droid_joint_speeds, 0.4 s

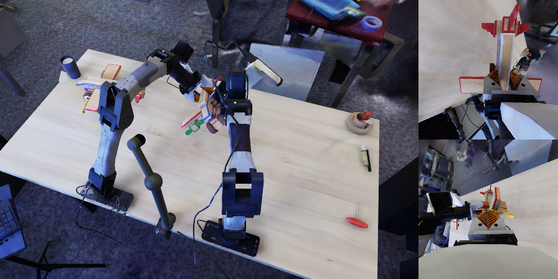R joints 18 85 81 -33 -10 37, 419 -74 272, 69 41 -59, 1 -83 -56, 0. L joints -16 125 121 -61 34 -57, 463 0 173, 17 -63 -76, 48 -62 62, 31. Camera -246 -248 1037, 51 17 -85, 32 -95 0

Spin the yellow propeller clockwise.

[-0.30, 0.11, 0.25, -0.18, -0.23, -0.19, 1.00, 0.00, 0.00, 0.00, 0.00, 0.00, -0.01, 1.00]
